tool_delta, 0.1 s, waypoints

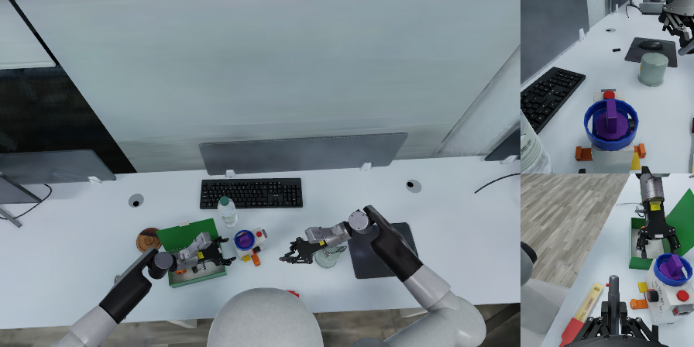R 75 1042 279, -84 46 -28, -32 -2 95, 13. L -143 1139 334, 77 53 35, 41 0 -91, 69. Camera 1252, -2 87 50, 100 2 0

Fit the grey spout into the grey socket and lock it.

R483509491500490499487 L500500500500501499501
